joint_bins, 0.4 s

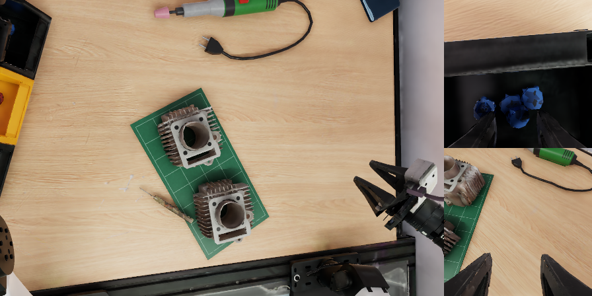R joints -11 54 50 -48 -36 -38, 255 -253 220, 60 48 -64, 63 -78 1, 41. L joints 13 136 108 -44 13 30, 524 385 31, 34 -14 -93, -33 -94 2, 32. Camera 306 207 714, 0 -33 -94, -2 -94 33

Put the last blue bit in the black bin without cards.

128 128 128 128 128 128 116 128 127 129 126 128 128 88
